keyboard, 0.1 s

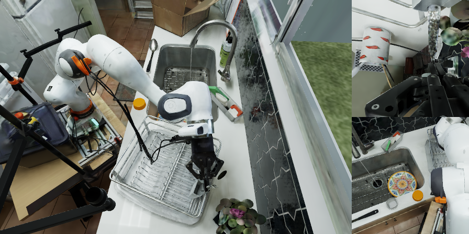R 91 620 153, 8 51 -86, 99 7 14, 5. Camera 849, -1 82 57, 100 1 0

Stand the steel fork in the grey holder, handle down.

> a1 f9 w1 x5
